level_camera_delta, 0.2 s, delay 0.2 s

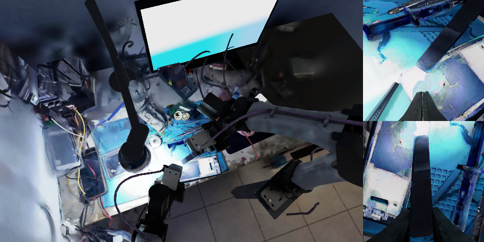R 83 692 175, -34 92 -21, -49 2 87, 20. L -12 740 90, 35 56 75, 93 -16 -32, 0. Camera 762, 0 93 37, 100 0 0

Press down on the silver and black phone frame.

R542509501501500497480 L495523482488499503500
